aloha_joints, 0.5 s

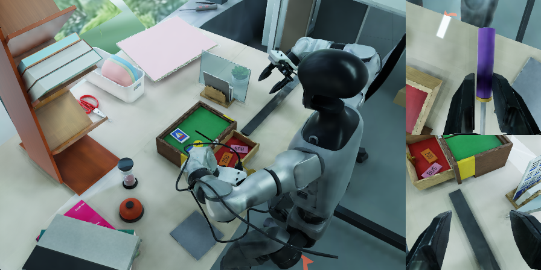R joints -14 -92 18 3 61 6 61, 269 -220 140, 37 70 -61, 88 -47 0, 62. L joints -72 82 -83 -9 -9 -42 -76, 161 176 64, -35 -14 -92, -36 93 0, 16. Camera -129 679 1012, 38 -52 -76, -81 -59 0
[-1.250, 1.437, -1.443, -0.153, -0.155, -0.726, -1.332, 0.19, -0.244, -1.613, 0.310, 0.053, 1.065, 0.101, 1.056, 0.74]

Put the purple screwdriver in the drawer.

[-1.440, 1.319, -1.372, -0.522, -0.493, 0.370, -1.142, 0.00, -0.230, -1.592, 0.283, 0.142, 1.080, 0.069, 1.109, 0.75]
